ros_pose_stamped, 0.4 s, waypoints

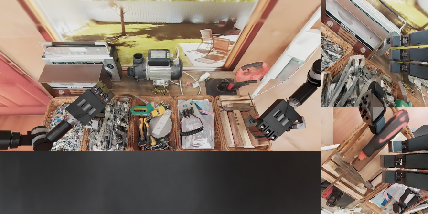R 291 -503 144, 38 -7 -92, 9 -99 11, 17, tips -113 -65 131, -103 -103 121, -66 -105 119, -46 -126 115. L 409 286 173, 49 25 -83, 87 -15 46, 46, tips -113 64 132, -111 115 132, -88 136 133, -65 155 125. Base. Head 0 63. Camera 42 0 864, 45 -1 -89, 0 -100 1
right_pose: {position: {x: 0.2909, y: -0.5026, z: 0.1438}, orientation: {x: 0.979, y: 0.054, z: 0.192, w: 0.046}}
right_gripper: {position: 0.0170}
right_thumb: {thumb_x: -0.1128, thumb_y: -0.0655, thumb_z: 0.1305}
right_index: {index_x: -0.1033, index_y: -0.1033, index_z: 0.1214}
right_middle: {middle_x: -0.0664, middle_y: -0.1052, middle_z: 0.1192}
right_ring: {ring_x: -0.0455, ring_y: -0.1258, ring_z: 0.1150}
left_pose: {position: {x: 0.4095, y: 0.2864, z: 0.1728}, orientation: {x: 0.706, y: 0.648, z: 0.277, w: 0.074}}
left_gripper: {position: 0.0464}
left_thumb: {thumb_x: -0.1128, thumb_y: 0.0638, thumb_z: 0.1321}
left_index: {index_x: -0.1108, index_y: 0.1154, index_z: 0.1320}
left_middle: {middle_x: -0.0878, middle_y: 0.1361, middle_z: 0.1326}
left_ring: {ring_x: -0.0646, ring_y: 0.1551, ring_z: 0.1252}
base: {forward: 0.0000, left: 0.0000, turn_left: 0.000}
head: {pan: 0.000, tilt: 1.100}

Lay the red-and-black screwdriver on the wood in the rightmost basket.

right_pose: {position: {x: 0.2904, y: -0.5028, z: 0.1396}, orientation: {x: 0.979, y: 0.054, z: 0.191, w: 0.047}}
right_gripper: {position: 0.0162}
right_thumb: {thumb_x: -0.1125, thumb_y: -0.0651, thumb_z: 0.1308}
right_index: {index_x: -0.1027, index_y: -0.1028, index_z: 0.1223}
right_ring: {ring_x: -0.0453, ring_y: -0.1255, ring_z: 0.1148}
left_pose: {position: {x: 0.4097, y: 0.2864, z: 0.1729}, orientation: {x: 0.706, y: 0.648, z: 0.278, w: 0.074}}
left_gripper: {position: 0.0455}
left_thumb: {thumb_x: -0.1130, thumb_y: 0.0638, thumb_z: 0.1321}
left_index: {index_x: -0.1103, index_y: 0.1147, index_z: 0.1319}
left_middle: {middle_x: -0.0874, middle_y: 0.1355, middle_z: 0.1325}
left_ring: {ring_x: -0.0641, ring_y: 0.1544, ring_z: 0.1251}
